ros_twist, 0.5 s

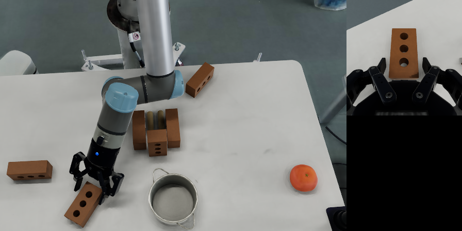R 694 194 30, 71 -5 -70, -8 -100 0, 75. Camera 842 485 973, -43 -17 -88, -40 92 2

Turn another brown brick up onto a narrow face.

twist: {linear: {x: 0.000, y: -0.002, z: 0.001}, angular: {x: 0.00, y: 0.00, z: 0.00}}
gripper: {position: 0.013}
